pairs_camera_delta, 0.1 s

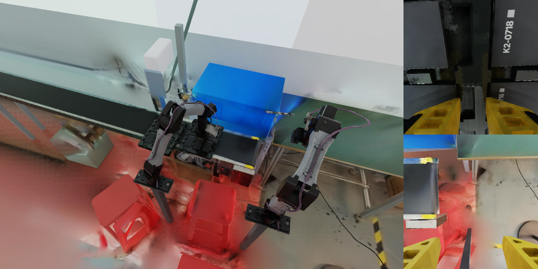R 450 32 891, 13 23 97, 95 25 -19, 58. L 2 4 1277, -1 62 78, -36 73 -58, 23. Camera 1023, 0 -62 -78

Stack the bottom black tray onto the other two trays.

R: position x=+0 y=+0 z=+0 rotation rx=-0.1 ry=+0.0 rz=+0.0 grip=+1 | L: position x=-7 y=-27 z=-40 rotation rx=-0.5 ry=+0.0 rz=+0.0 grip=-23
